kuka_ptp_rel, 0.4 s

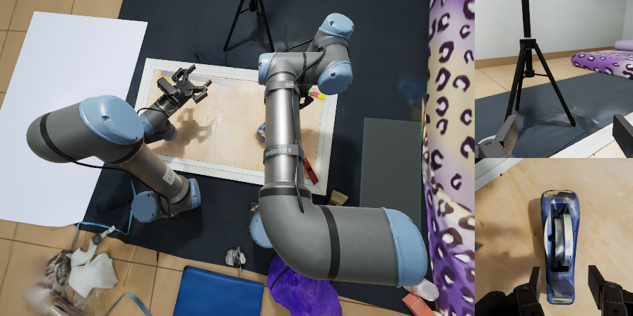R joints -83 -101 -95 -92 105 -141, 484 -242 211, -31 22 -93, 58 82 0, 48. L joints -64 -117 -138 67 29 6, 552 99 257, 82 -58 -6, -58 -82 0, 87. Camera 165 -164 943, 11 11 -99, 17 -98 -9

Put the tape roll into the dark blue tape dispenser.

END
